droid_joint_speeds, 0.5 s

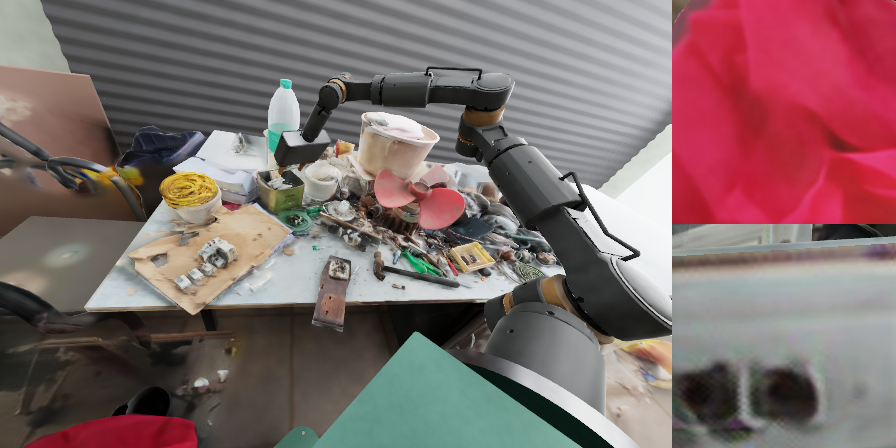R joints 33 57 146 62 -80 50 30, 727 -421 157, 47 -1 -88, -3 -100 0, 63. L joints -84 -90 104 -102 18 46 -23, 470 418 -344, 58 0 -81, 4 -100 3, 72. Base. Head -42 45. Camera 178 -33 511, 49 -61 -63, -65 -73 20

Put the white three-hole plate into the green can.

[-0.03, 0.03, -0.11, -0.03, 0.07, -0.11, -0.01, 0.19, 0.00, 0.00, 0.00, 0.00, 0.00, 0.00, 0.00, 0.00, 0.000, 0.000, 0.000, 0.00, 0.00]
